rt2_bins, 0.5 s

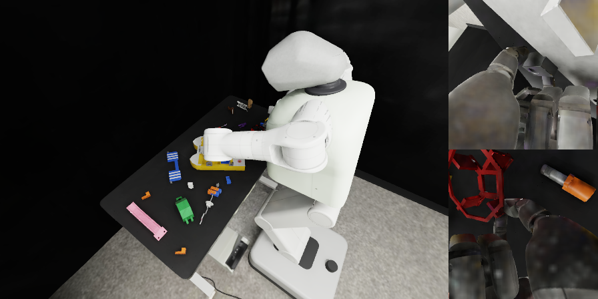R 275 -282 45, 69 12 -72, 27 -96 10, 1, tips -37 -91 190, -38 -97 190, -24 -79 96, -4 -83 91, 16 -88 80. L 293 -97 45, -43 -25 -87, 50 -87 0, 32, tips -45 74 198, -44 114 197, -25 76 100, -5 79 94, 14 83 85. Camera -22 656 935, 36 -57 -74, -84 -54 0

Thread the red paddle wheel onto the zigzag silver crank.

0 139 112 138 98 128 149 255 128 128 128 128 128 128 128 128 128 128 128 128 128 128 128 128 128 128 128 128 128 161 128 128 128 128 128 128 128 128 128 128 128 128 128 128 128
